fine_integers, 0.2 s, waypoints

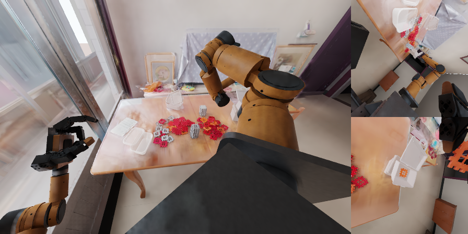R 362 -956 357, -18 -63 -76, 83 32 -47, 52, tips -94 -72 150, -112 -134 151, -80 -143 151, -37 -91 42, -19 -109 35. L 523 41 328, -39 -92 2, 92 -39 10, 69, tips -93 70 152, -117 143 154, -92 160 151, -37 91 42, -18 109 35. Base. Head -38 42. Camera 79 -39 679, 59 -46 -66, -61 -79 0
36202,-95579,35710,14144,24072,-10100,5193,-9399,-7243,15024,-11173,-13408,15114,-7974,-14329,15073,-3748,-9051,4224,-1877,-10897,3521,52256,4077,32811,15033,8964,-14417,6900,-9329,7035,15205,-11730,14290,15399,-9192,16009,15108,-3733,9079,4164,-1837,10910,3504,0,0,0,-6621,7330

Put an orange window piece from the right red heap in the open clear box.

34002,-96079,34096,16436,24404,-7643,5032,-9330,-7218,15040,-11160,-13382,15084,-7955,-14302,15067,-3768,-9072,4212,-1879,-10904,3529,52257,4078,32805,15031,8967,-14417,6802,-9333,7039,15202,-11760,14324,15396,-9200,16018,15104,-3734,9088,4182,-1837,10917,3516,-1,0,-2,-6615,7331
